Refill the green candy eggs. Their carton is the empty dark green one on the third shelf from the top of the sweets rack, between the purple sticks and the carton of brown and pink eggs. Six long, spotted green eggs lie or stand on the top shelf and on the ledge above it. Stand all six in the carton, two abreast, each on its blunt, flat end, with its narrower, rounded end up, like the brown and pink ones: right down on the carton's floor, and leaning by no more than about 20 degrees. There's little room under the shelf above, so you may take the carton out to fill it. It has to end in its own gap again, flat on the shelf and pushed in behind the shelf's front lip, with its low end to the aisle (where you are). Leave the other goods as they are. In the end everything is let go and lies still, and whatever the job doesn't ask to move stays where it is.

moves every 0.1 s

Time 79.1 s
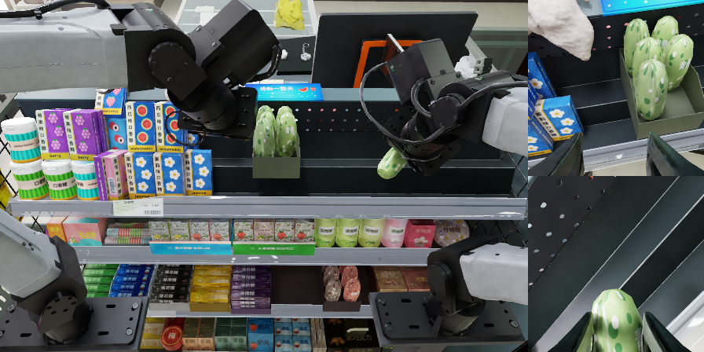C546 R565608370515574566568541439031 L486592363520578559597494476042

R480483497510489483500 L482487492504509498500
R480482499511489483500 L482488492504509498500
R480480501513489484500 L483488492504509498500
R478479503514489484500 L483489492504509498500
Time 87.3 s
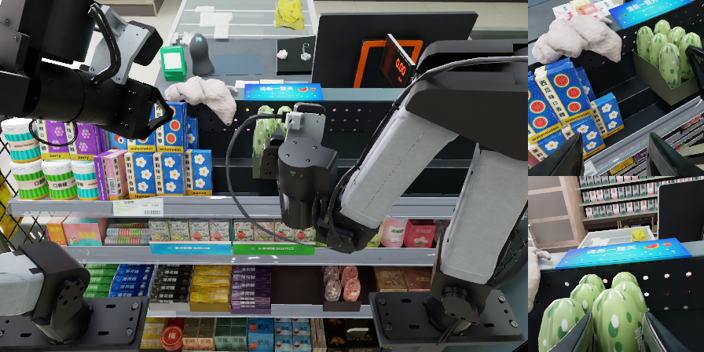C546 R514602379490503599599512510031 L461581357542567561584496447041

R502505499
R503504500
R503504500500502500500
R503502500500502500514
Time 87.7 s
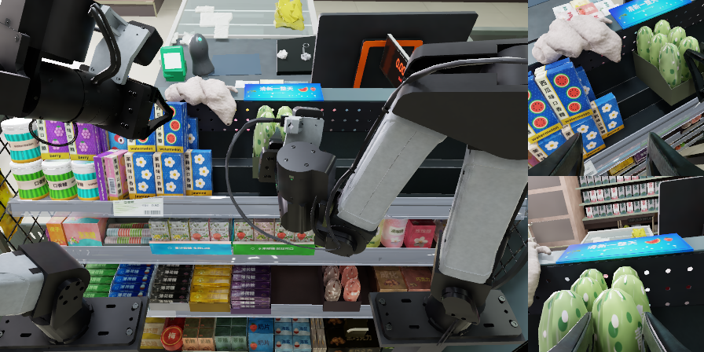C546 R514603379490503599599512510033 L461581357542567561584496447041

R503501500500502500508
R503502500
R503502500
R503502500
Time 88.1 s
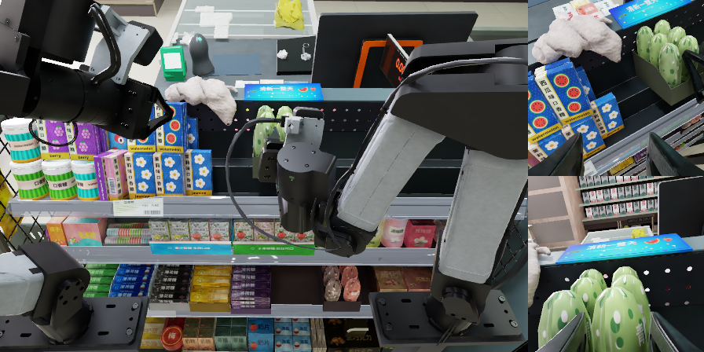C546 R514603379490503599599512509039 L461581357542567561584496447041

R503501500
R502501500
R504500493499502498500
R506499485498503496500
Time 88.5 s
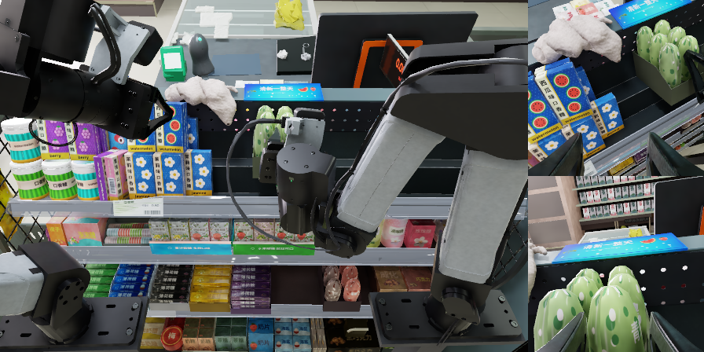C546 R514603378492503600599511508039 L461581357542567561584496447041

R504496480497501497500
R503490480497500499500
R502490484496499501513
R502494487494498501513
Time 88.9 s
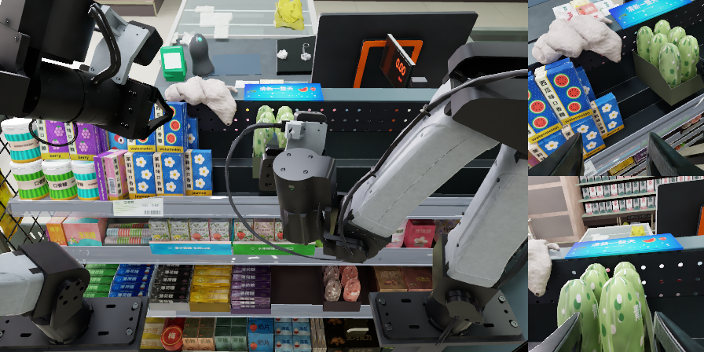C546 R514600372490505599599511510044 L461581357542567561584496447041

R501501490490497500523
R500505492487496499516
R497508493485495498520
R495511493484494497512
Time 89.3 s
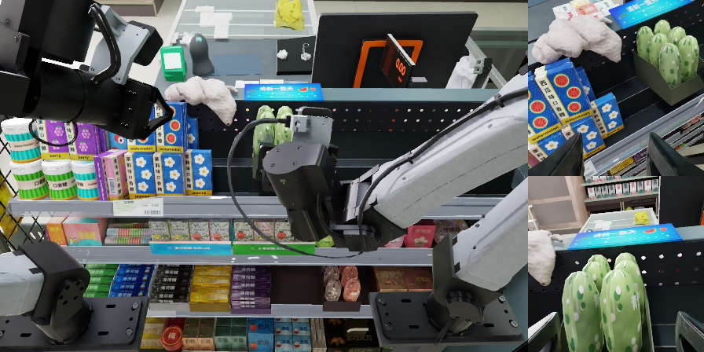C546 R514600369486515598599512512075 L461581357542567561584496447041

R495514492483493496515
R495514492483493496509
R496512492483493497509
R496510492483493498505
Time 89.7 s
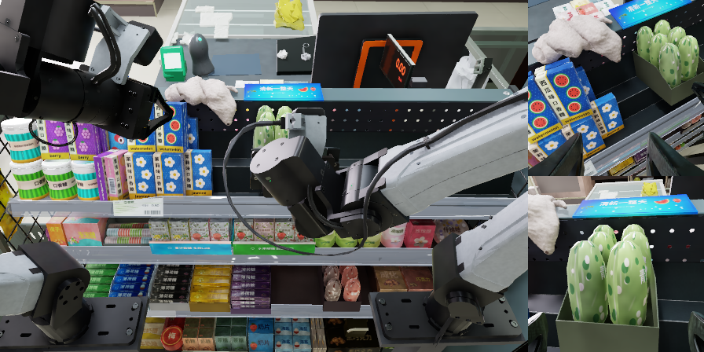C546 R513603367482528594598510516088 L461581357542567561584496447041

R496508493483493499505
R496507493483494500500
R496507494483494500505
R496506495483495500500
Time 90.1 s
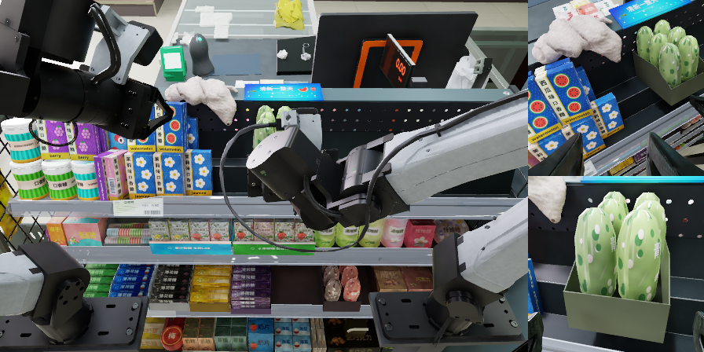C546 R511608365476545586597509522094 L461581357542567561584496447041

R497503496487496501500
R497501495488496501500
R497501495487496501500
R497498497490497502500
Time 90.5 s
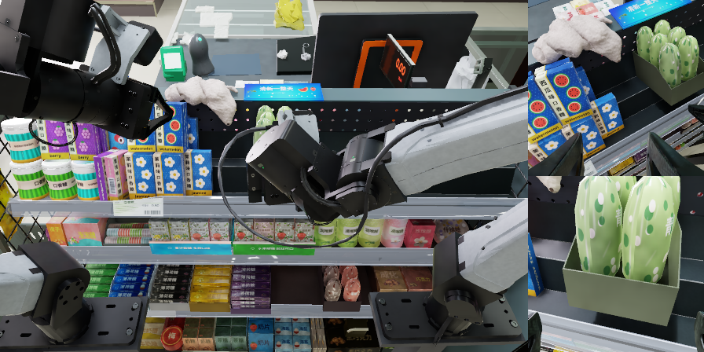C546 R511611364474555579596509525095 L461581357542567561584496447041

R497494499493499504500
R498493499496500504500
R498491500498501504500
R498489502499501504500
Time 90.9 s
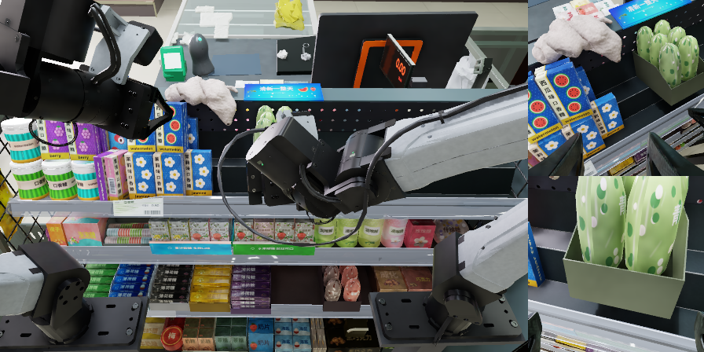C546 R510612363473559576596510526095 L461581357542567561584496447041

R498489502499501504500
R498490502499501504500
R499494501
hold
